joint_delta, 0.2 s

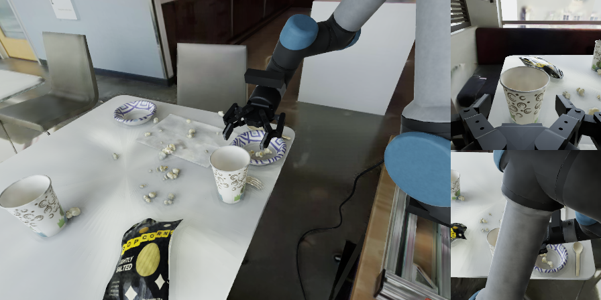R joints -210 -68 123 -82 -40 -158, 415 131 115, -11 95 -31, 99 11 0, 85. Camera 173 535 457, 47 -64 -62, -83 -56 -4

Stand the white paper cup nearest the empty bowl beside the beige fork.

R494491493518495496501
